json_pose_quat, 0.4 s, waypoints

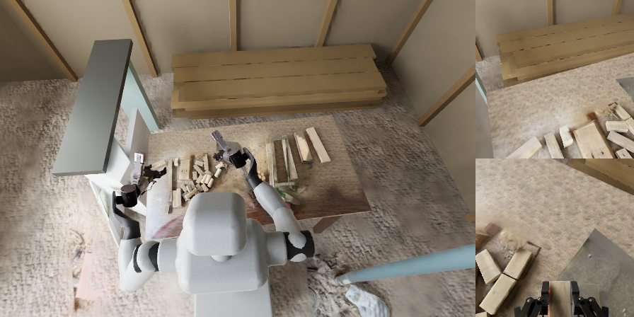R 588 23 69, 58 40 -71, 56 -83 0, 24. L 466 327 168, 79 -23 -57, -28 -96 0, 71. Camera -127 -40 1279, 49 -3 -87, -8 -100 -1
{"right": {"position": [0.588, 0.023, 0.069], "rotation": [0.112, -0.885, -0.273, -0.361], "gripper": 0.024}, "left": {"position": [0.466, 0.327, 0.168], "rotation": [0.065, 0.877, -0.128, 0.458], "gripper": 0.071}}

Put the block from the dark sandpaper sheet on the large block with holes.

{"right": {"position": [0.534, 0.168, 0.076], "rotation": [0.136, -0.864, -0.328, -0.356], "gripper": 0.018}}
